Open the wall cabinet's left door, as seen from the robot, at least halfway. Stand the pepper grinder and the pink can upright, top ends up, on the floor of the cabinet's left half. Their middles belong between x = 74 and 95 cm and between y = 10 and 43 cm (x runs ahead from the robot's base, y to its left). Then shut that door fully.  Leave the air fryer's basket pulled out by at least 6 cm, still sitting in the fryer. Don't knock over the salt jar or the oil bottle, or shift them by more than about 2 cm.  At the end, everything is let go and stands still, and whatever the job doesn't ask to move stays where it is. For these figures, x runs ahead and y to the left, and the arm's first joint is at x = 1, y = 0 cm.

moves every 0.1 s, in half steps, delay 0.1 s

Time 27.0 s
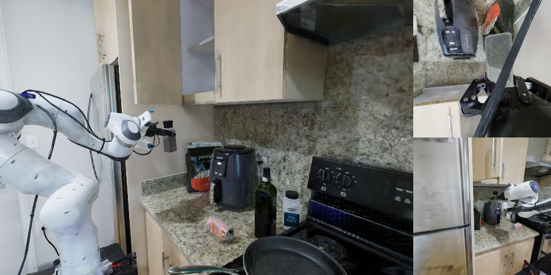C507 R452528532567528569429499570058e344501404

R558396509487492509490
R557394513488492507490
R554394514488492507490
R555392518488492507490
R555390520486490506490
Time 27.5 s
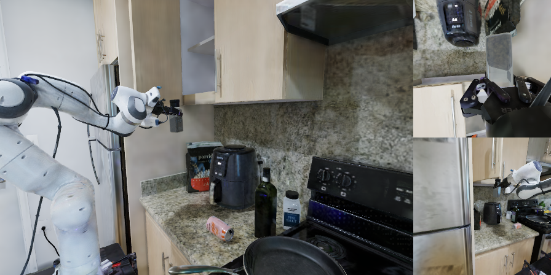C507 R463500529566529570428498569058e359492393

R553390524486490506490
R552388528488490507490e589468510
R551390532488490507490
R550390542488490507490
R552388551488488507490
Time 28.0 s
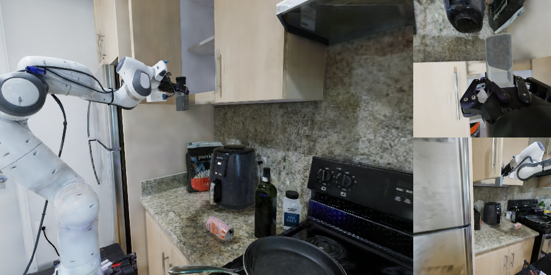C507 R472472526565529570427499568058e372488390

R554392570490488505490
R558394588490488505490
R558404615489488507490
R559410634488488507490
R544448619489488507490
